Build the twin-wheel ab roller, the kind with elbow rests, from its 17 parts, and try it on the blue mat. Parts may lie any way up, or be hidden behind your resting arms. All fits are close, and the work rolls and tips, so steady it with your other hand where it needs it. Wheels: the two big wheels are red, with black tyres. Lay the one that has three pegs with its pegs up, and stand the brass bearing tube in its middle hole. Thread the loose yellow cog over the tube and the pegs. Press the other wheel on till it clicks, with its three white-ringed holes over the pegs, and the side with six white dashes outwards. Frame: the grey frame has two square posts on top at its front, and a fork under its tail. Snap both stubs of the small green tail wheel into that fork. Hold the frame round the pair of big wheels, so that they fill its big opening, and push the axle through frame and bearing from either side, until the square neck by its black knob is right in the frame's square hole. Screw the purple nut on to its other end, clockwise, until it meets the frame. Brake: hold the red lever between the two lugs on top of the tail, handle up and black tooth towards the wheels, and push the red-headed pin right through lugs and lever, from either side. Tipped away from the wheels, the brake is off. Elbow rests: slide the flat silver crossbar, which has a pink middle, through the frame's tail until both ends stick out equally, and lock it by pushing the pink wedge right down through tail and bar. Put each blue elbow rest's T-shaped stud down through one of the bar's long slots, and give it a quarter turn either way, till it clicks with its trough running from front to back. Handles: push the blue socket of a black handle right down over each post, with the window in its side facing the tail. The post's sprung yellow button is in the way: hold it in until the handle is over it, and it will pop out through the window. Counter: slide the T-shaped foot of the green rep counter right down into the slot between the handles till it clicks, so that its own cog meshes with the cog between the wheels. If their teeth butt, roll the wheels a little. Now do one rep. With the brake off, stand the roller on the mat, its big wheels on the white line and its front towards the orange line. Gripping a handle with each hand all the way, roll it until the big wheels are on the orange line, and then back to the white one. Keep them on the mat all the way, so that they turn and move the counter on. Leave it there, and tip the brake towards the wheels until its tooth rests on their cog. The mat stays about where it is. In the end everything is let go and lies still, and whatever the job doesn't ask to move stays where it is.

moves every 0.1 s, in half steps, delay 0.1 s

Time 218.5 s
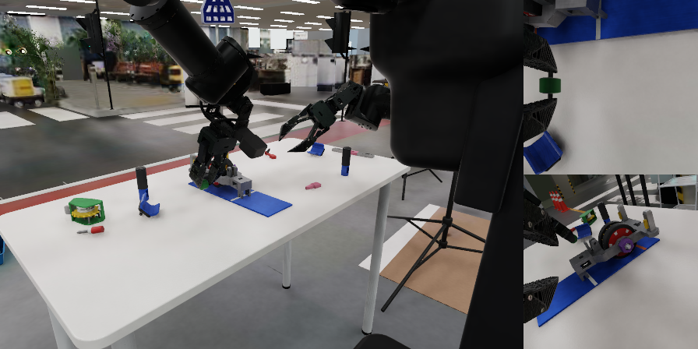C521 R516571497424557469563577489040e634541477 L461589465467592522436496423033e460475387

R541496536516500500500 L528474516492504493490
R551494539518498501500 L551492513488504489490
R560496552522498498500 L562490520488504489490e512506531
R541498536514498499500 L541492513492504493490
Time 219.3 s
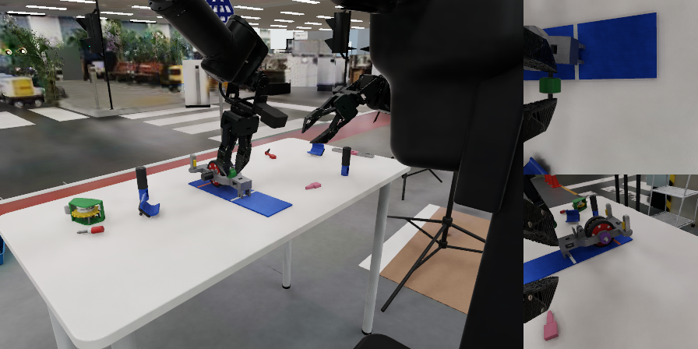C521 R534569513424563481562578512040e645533480 L481584469482598510431495428033e464473397

R543502538514500499500 L534508511495506491490
R551502541519496498500e525478506 L542520508492508486490
R561500554522498498500e528476506 L552526510490508485490
R544500536514500499500 L533518509493504491490
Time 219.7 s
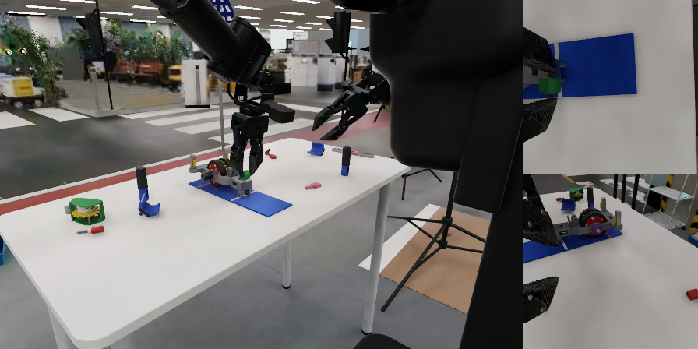C521 R543569521425565488561575523040e650530481 L490586470491599505427497431033e466475402

R543502535513500497500 L514530504497504492490e505538509
R551502541517496496500 L502546503497504492490e504548505
R560500552520498497500 L503558498494504489490
R543500538514500499500 L504538499497504492490
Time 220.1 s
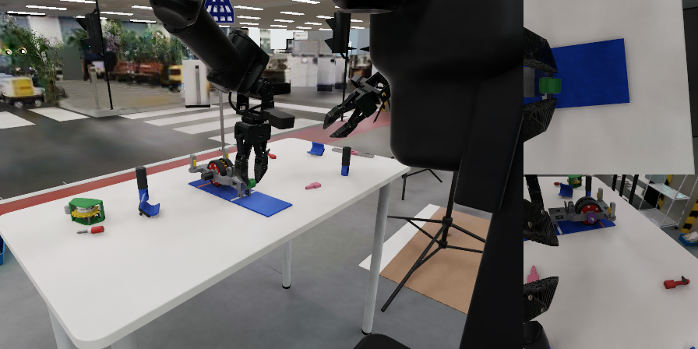C521 R553569529426567494562571534040e653527481 L493593471497600501425499434033e468481405

R540500534514498499500e524478501 L499516498
R550502540519496498500e532468502 L499504498
R563502550522496493500 Le497516492
R543502532515498496500 Le495518491
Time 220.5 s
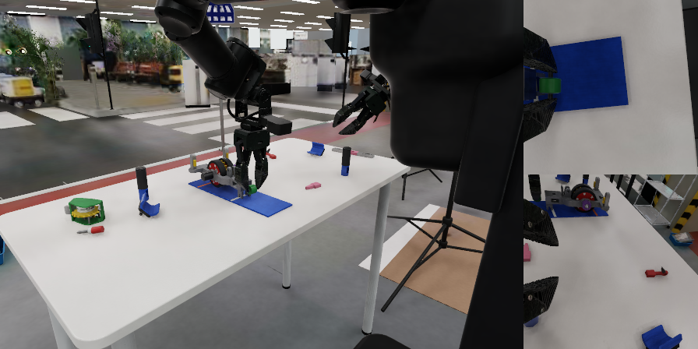C521 R562569537427569502562565544040e656524481 L493596471499600501424500435033e469484406

R539498533513498497500
R548502538517496496500e539460497
R557502549522496495500e549448497
R547508527514496492500
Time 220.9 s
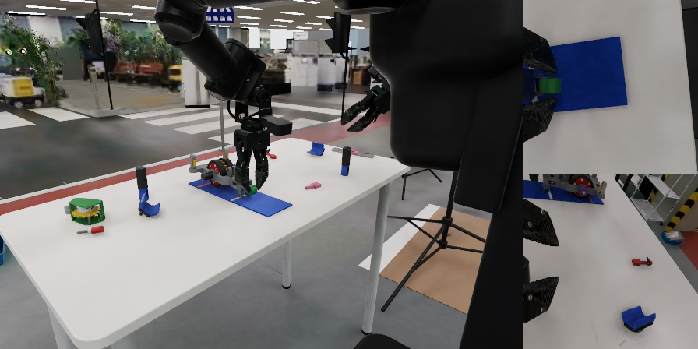C521 R571569545428569509562558553040e660520481 L493597471499600500424500435033e469486405

R544508526512498493500
R550508540518496493500
R557508546521496494500e528466490 Le497516492
R541506529513496494500e522474493 Le498516491
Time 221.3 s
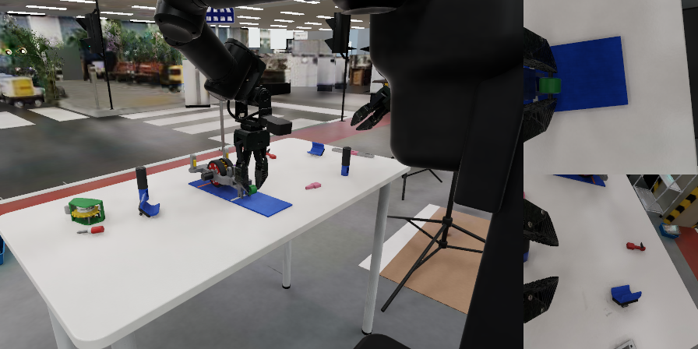C521 R580570553431570515563548561040e665514480 L493596471499600500424499435033e469486405

R544512526512496493500 L504502502
R551512539518496493500
R562518545519496492500
R544514529511498494500
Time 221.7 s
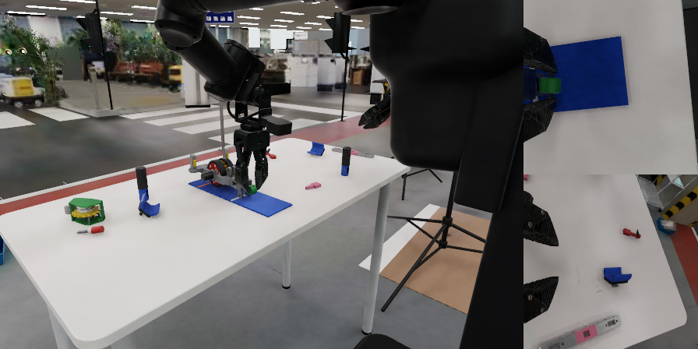C521 R590571561433571522562538569040e669510478 L493597471499600501424500435033e468488404

R541520529512498493500
R548526538517496492500
R557538536517496489500 Le497512492
R539528523511498494500 Le498514491
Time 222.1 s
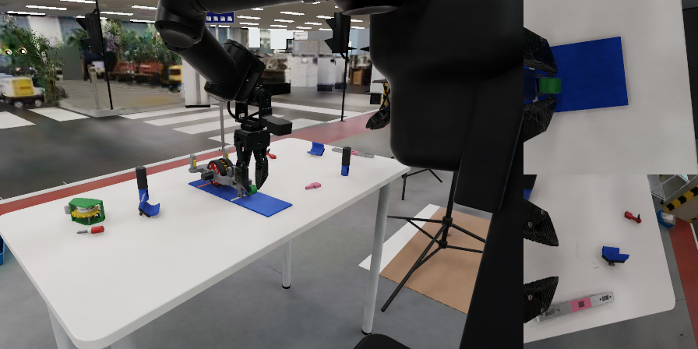C521 R598575569436571528562526574040e670508477 L493597472499600500424500435033e468488404

R529536520511498494500
R532550531515496490500
R534560529515496490500
R523542523511498494500
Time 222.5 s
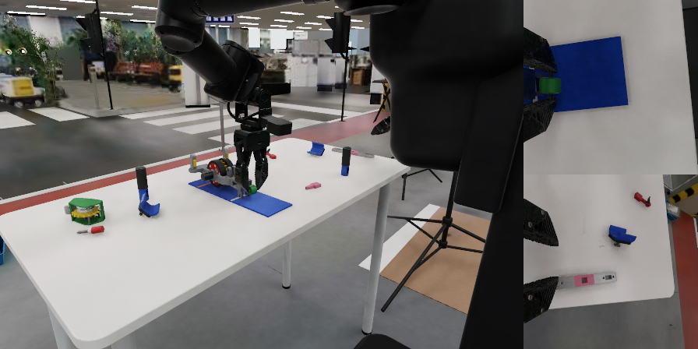C521 R605582575439571535561514578040e670509477 L493597471499600500424500435033e468490403

R507536518508498494500
R495532519508498494500
R492530516506498495500
R494526512506498498500
